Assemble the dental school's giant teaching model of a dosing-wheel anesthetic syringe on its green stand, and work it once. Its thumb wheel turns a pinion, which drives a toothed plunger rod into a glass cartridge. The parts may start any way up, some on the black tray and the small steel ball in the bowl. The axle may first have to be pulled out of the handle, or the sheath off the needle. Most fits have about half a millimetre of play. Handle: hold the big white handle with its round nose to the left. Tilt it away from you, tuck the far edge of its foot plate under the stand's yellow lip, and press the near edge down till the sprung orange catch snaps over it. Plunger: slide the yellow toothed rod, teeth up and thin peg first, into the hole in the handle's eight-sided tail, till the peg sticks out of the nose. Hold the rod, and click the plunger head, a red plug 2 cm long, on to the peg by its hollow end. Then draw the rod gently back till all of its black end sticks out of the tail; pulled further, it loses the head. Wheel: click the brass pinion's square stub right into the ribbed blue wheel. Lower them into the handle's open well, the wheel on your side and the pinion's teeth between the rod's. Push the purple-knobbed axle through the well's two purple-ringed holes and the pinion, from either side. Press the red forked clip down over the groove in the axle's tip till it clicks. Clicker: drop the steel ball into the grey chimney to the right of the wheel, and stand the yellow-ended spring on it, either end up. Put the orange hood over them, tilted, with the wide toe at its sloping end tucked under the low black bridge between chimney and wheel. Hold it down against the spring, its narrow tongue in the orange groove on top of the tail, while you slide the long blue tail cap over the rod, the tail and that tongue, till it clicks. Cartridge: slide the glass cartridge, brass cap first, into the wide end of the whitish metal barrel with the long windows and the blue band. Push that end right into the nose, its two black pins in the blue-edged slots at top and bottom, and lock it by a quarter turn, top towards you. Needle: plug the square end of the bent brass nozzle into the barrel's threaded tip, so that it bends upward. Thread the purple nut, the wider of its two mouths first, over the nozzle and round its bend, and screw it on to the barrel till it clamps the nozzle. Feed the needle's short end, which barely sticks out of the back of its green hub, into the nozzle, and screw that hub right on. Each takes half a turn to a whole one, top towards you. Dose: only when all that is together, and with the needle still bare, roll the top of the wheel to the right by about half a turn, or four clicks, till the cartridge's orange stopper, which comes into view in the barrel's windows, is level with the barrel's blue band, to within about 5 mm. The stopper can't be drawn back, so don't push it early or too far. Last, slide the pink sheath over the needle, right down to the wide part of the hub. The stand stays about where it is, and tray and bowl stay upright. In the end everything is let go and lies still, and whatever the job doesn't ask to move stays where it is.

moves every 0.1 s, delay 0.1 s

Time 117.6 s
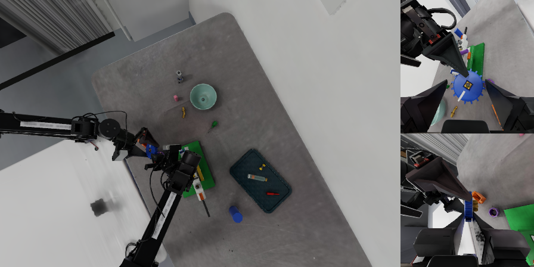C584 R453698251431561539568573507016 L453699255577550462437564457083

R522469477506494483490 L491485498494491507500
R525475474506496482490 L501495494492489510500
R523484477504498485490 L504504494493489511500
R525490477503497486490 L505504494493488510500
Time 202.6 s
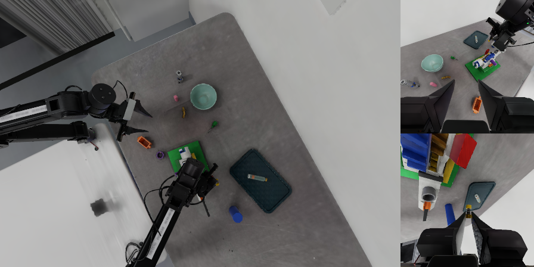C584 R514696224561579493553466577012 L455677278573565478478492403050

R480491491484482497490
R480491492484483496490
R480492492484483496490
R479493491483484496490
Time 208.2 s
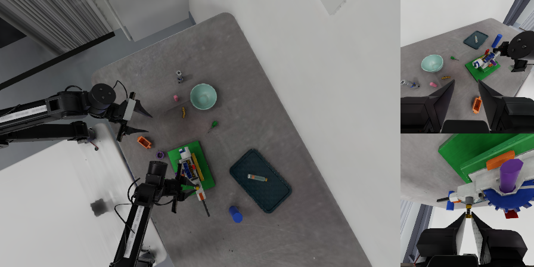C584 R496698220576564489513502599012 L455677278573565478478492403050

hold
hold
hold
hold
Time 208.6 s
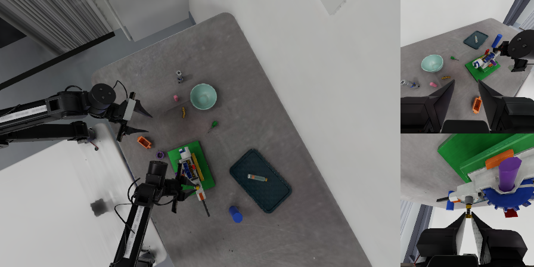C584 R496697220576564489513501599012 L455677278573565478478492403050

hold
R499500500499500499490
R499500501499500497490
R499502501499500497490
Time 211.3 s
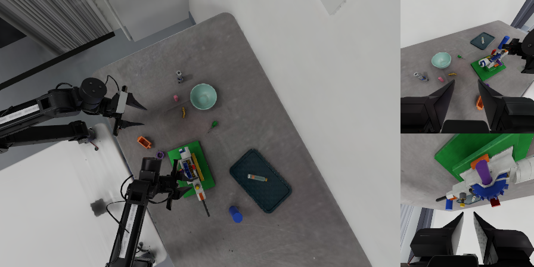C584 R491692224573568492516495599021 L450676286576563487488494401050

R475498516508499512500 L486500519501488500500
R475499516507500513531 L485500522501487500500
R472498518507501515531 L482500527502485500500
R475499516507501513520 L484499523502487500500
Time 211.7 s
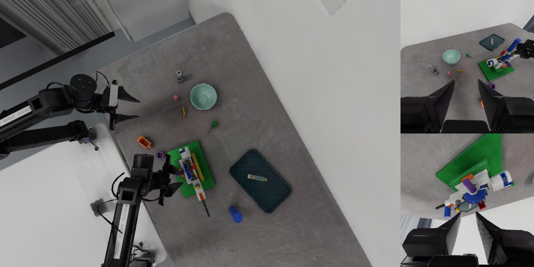C584 R482690231562578499517488598040 L444675293578562500503497400050

R474500516506502514500 L484500523501487500500
R471500519507503516500 L481500526501485500500
R474501516506503514500 L484500522501487500500
R473505516505504514500 L484500522502487500500
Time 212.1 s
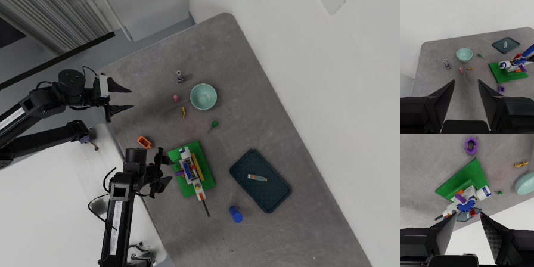C584 R473689238549587506522481596052 L438674302578561515520499402050

R470509519505505516500 L481499526502485499500
R474509516504504514500 L484499522501487500500
R474513515504505515500 L486498521501486499500
R473517518505507516500 L485498522502484499500
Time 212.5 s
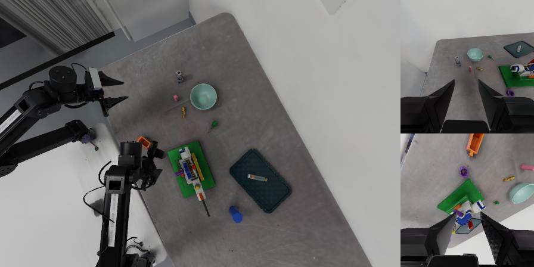C584 R464691244535593509530480593052 L433674310575560528535501406050

R476515516504506514500 L487499519502487500500
R476516517504506515500 L485498522502487499500
R474518519505507517500 L480497529502486499500
R478516517504506514500 L483497524502489499500
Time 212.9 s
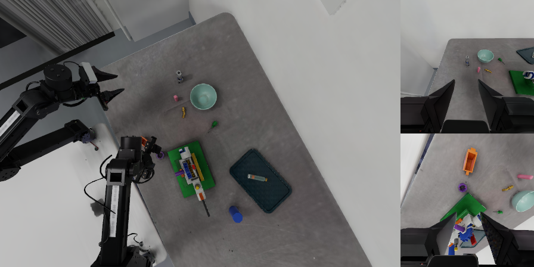C584 R456697250520597511541482589052 L427674318570559541550502413050

R477516518503505515500 L493498511502495499500
R473518520503506517500 L499498502
R476516517503505515500
R477516517502505515500
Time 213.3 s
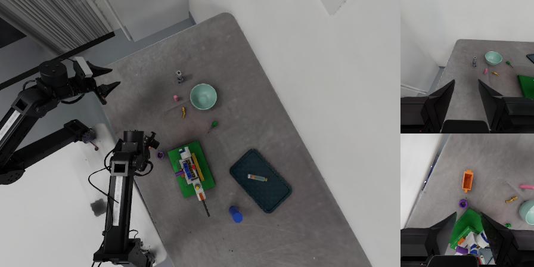C584 R448704256503599513551487585052 L424673322567557547556503417050

R477516517502505515500
R477518517501505515500
R482515513501504511500
R487514510502503508500
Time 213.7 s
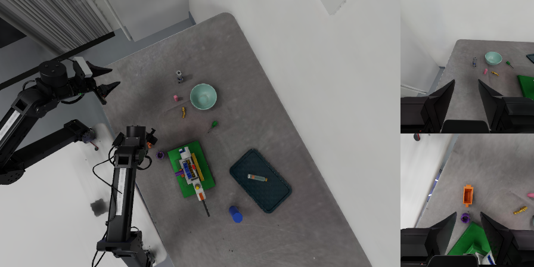C584 R442710261489598514558495582052 L424673322567557547556503417050

R490512508502502506500
R491512507501502505500
R492509506500502505500
R492510504500501505500
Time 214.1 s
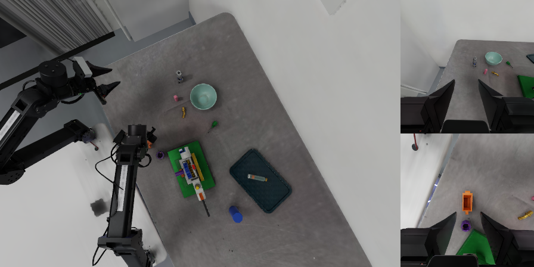C584 R439714263485598516561496579052 L424673322567557547556503417050

R493509504500501504500
R493508505501501504500
R493509504500501504500
R494507503500500503500
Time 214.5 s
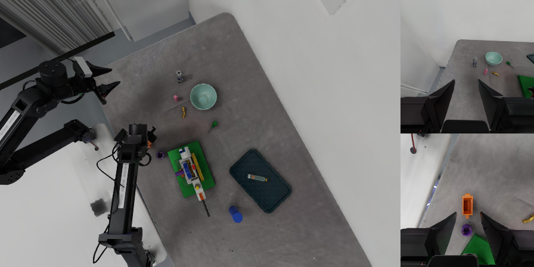C584 R438717264482597516562498578052 L424673322567557548556503417050

R495505501
R496502501
R496502501
R496501501
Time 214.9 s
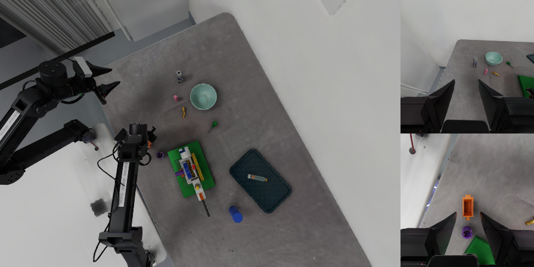C584 R437718264482597516563499578052 L424673322567557548556503417050

R497501501
R497501501
R497501501
R495510503
R494517504500499503500
R494518504500499503500
R494516503500499503500
R494513503
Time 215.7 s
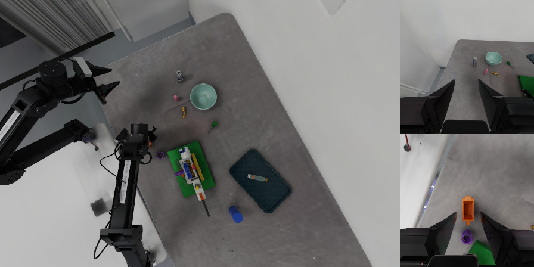C584 R437722265481597516562500578052 L424673322567557548556503417050

R495512503
R495511502
R495510502
R495509502
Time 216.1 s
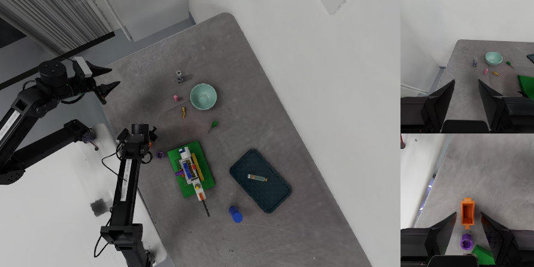C584 R436726266481597516562499578052 L424673322567557548556503417050

R495509502
R495509501500500503500
R495507501500500503500
R496505501
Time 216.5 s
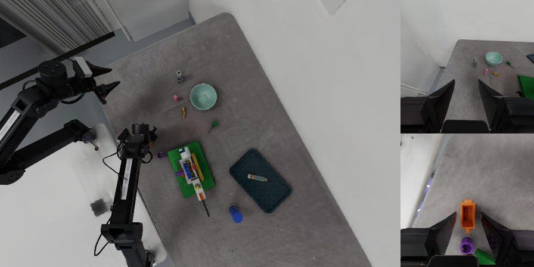C584 R436728266480597516562500578052 L424673322567557548556503417050

R496503501501499502460
R496503501500499502460
R497502501500499502461
R497501501500499502472
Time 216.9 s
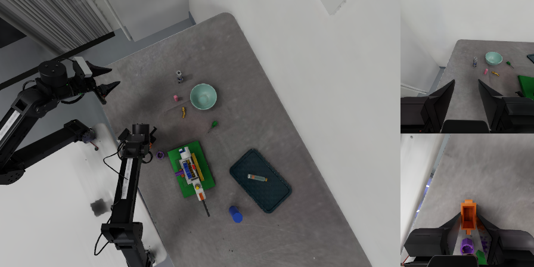C584 R436729266480597516562500578030 L424673322567557548556503417050

R497501501500499502472
R497501501501499502472
R496501501
R496501501
R497501501
R497501501
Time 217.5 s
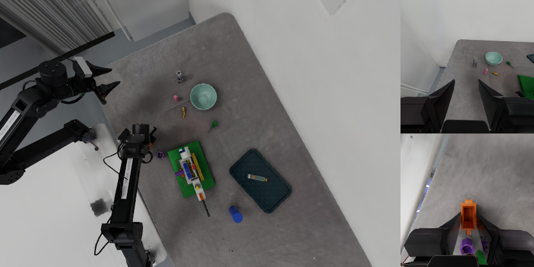C584 R436729266480597516562500578030 L424673322567557548556503417050

R497501501
R497501501
R497501501
R497501501
R497501501
R497501501
R501487499503500502490 L509501492493501499500
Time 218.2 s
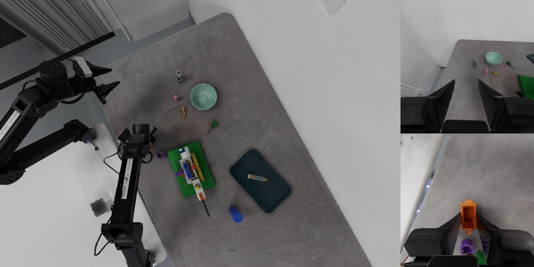C584 R435729266479596516562500578030 L424673322567557548556503417050

R506472497506500502490 L518502484487501497500
R508470498506500501490 L517502484487501496500
R514472498512501500490 L516501484486503496500
R520477494516503500490 L519501481484507496500
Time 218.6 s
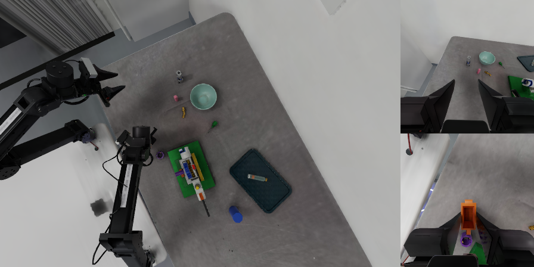C584 R437721265478595523563496578030 L429674318569561539554491416050

R525474496520505500490 L522501478483512496500
R527471500522506499490 L520501477483513497500
R526472499522506499490 L521500476482513498500
R525473498522505498490 L522500475481512498500
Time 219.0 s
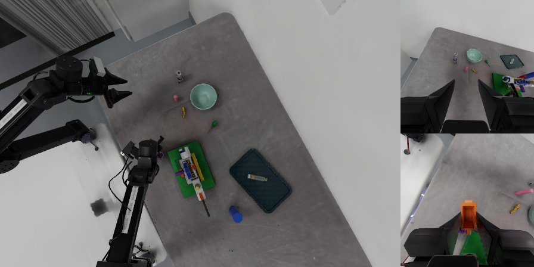C584 R446713261480588544567479571030 L437675311575564517543472414050

R527472498522504497490 L523500475480510499500
R528471498522504496490 L522500475480509500500
R527470497522505496490 L522500475480508500500
R527470497522505495490 L522500475479508501500
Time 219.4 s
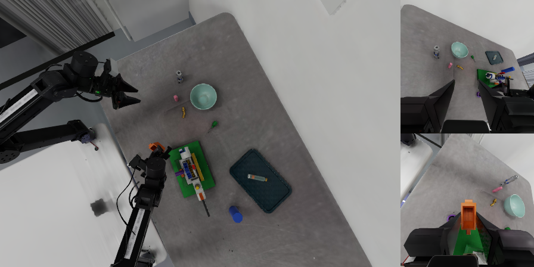C584 R456705258486574566570461559030 L446676303576565492533452419050

R527469497522505494490 L522500475479508502500
R527469496522505494490 L522500475479508502500
R527468495522505493490 L521500475479508503500
R528468495522505492490 L521499475479508504500
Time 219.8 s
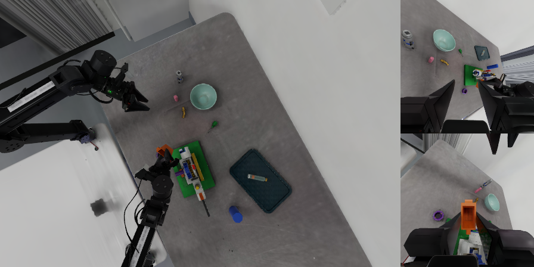C584 R466697255495556583571443543030 L454677294572562469527433431050

R528468495521505491490 L521499475480508505500
R528468494521506491490 L521499475480507505500
R527468494520507490490 L520499476480507506500
R526468493519508490490 L520498476479507507500
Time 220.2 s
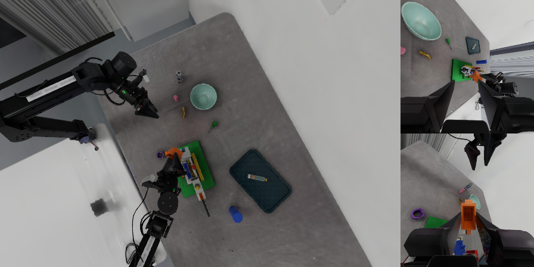C584 R475689252506535593566429523030 L462677286565556448526420447050

R527467492520507489490 L520499476479507508500
R529467491520505488490 L520499476480507508500
R519476495514503491490 L520499476480507509500
R507487498506501496490 L520499476480507510500
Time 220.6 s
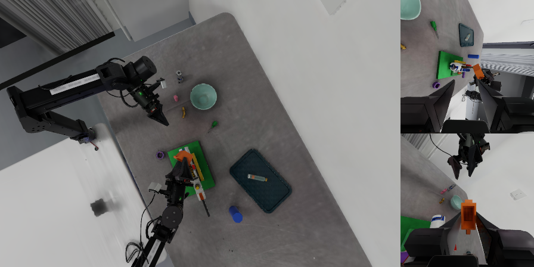C584 R485679249515513598558418502030 L471677278555547431531412465050

R501494500 L519499477480507510500
R502496499 L519499477481506511500
R502495499 L519498477481506512500
R502495499 L519498477481506512500
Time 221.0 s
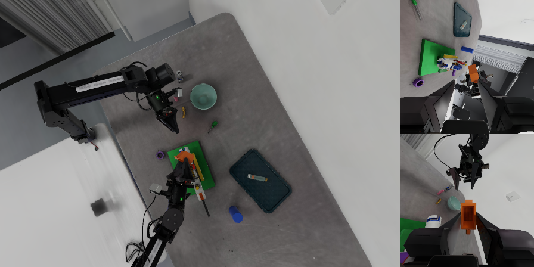C584 R485678249515511598556417500030 L479677270544536418540410482050

R503495500 L515499479483509512500
R503495500 L512500481485512511500
R502495500 L507502482489509509500
R502495500 L503502483492505506500
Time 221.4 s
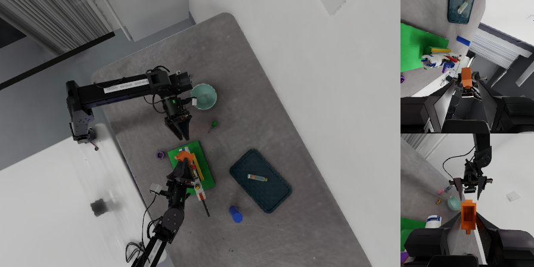C584 R485678249515511598556417500030 L486678263531525408550414493050

R503495499 L504499486495502503500
R503495499 L506499489495501502500
R502495500 L505501491496501503500
R502495500 L504501491496501503500
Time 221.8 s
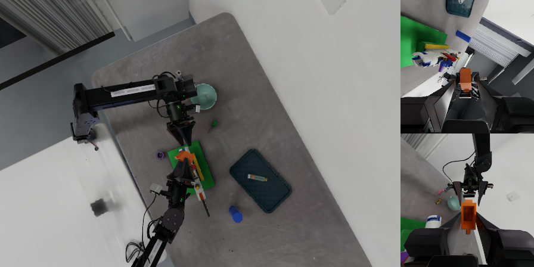C584 R485678249515511598556417500030 L487678259527522406552415495050

R502495500 L503502491496501504500
R502495500 L503502492496500503500
R503495500 L502502493496500503500
R502495500 L502499496497501502500
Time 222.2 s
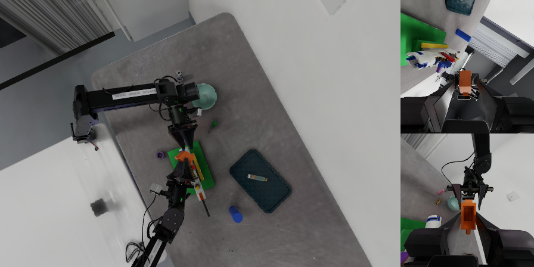C584 R485678249515511598556417500030 L489679256527521406555416497050

R502496500 L500497497
R502496500 L499499498
R502496500 L499502498
R502496500 L499501498
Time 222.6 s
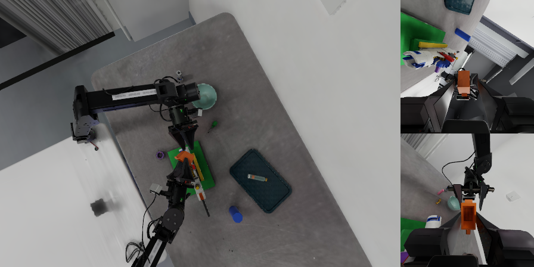C584 R485678249515511598556417500030 L489678256526520406555417498050

R502496500 L500501498
R501496500 L500501498
R501497500 L499501498
L499501498
L500501498
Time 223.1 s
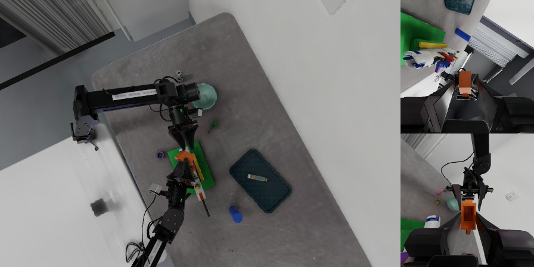C584 R485677249515510598556417500030 L489678256526520406555417498050

L500501498
L499501498
L499501498
L500501498
L500501498
L499501498
L500501498
L500501498
L500501498
L500501498
L500501498
L500501498
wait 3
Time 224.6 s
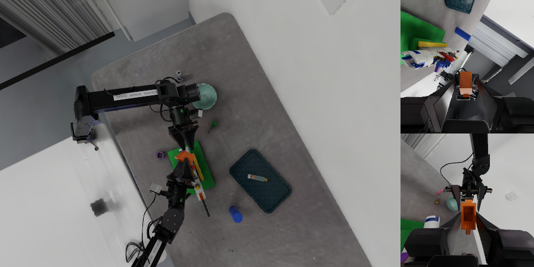C584 R486677249516510598556417499030 L489678255526519405556417499050

hold
L501502493
L502503487500499500500
L503502487
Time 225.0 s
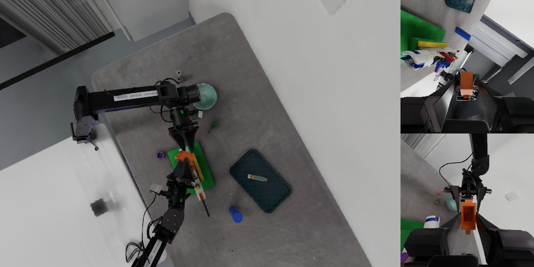C584 R486677249516510598556417499030 L489679254525518405557418499050

L505499490
L504501493
L503502493
L503501494
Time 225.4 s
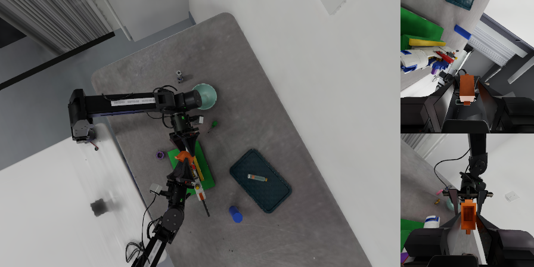C584 R486677249516510598556417499030 L490680249525517405556417500050

L503501494
L503501494
L503501495501498500500
L502501498
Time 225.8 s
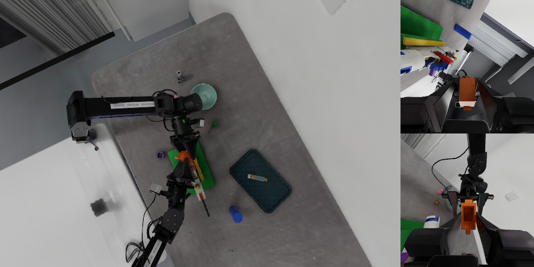C584 R486677249516510598556417499030 L490680247525518405556417500050

hold
L501500501502498499460
L501500501502498499460
L501499501502498500465
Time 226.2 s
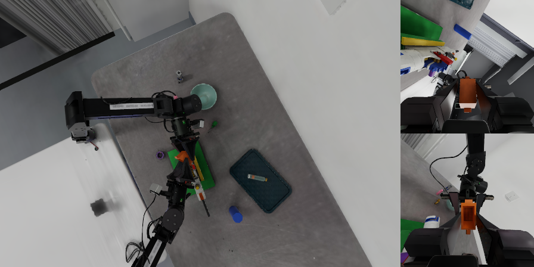C584 R485677249515510598556417500030 L491680246526517405556417500033

L501500501501499500472
L501501501501499500472
L501500501501499500472
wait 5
R501500500500500500514
R500500500500500500513
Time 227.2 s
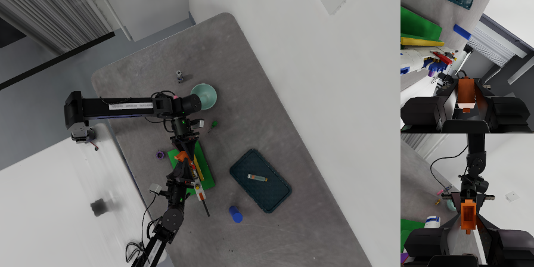C584 R485677249515510598556417500030 L491680246527518405556417500030

R499501500500500500511
R497503500
R497504500
R496504500
